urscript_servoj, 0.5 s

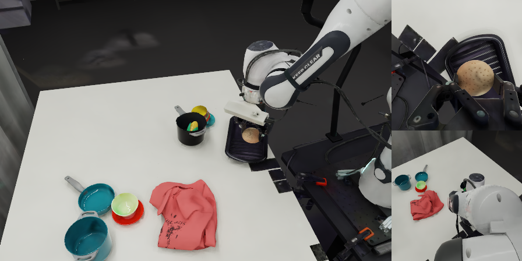R joints -3 4 -40 -145 6 145 97, 321 -312 100, -4 3 -100, 57 -82 -5, 63. Camera 786 352 866, -26 -68 -69, -93 36 0
servoj([-0.0516, 0.0774, -0.7051, -2.5235, 0.0999, 2.5303, 1.6997])
rq_move(74)

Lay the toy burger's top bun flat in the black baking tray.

servoj([-0.0826, 0.1895, -0.6594, -2.5204, 0.2682, 2.6587, 1.5766])
rq_move(189)
